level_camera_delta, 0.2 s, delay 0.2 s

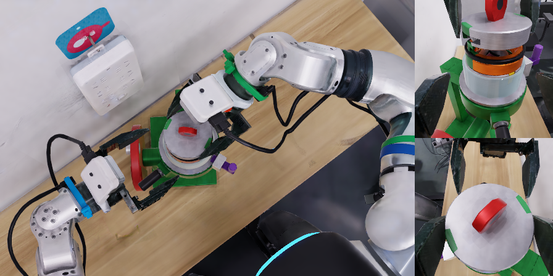R -26 770 172, -63 60 -49, -60 2 80, 71. L -77 799 141, 83 14 54, 54 0 -84, 79. Camera 1050, 0 98 21, 100 0 0

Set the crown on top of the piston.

R501505500500500500488 L500500500500500500501
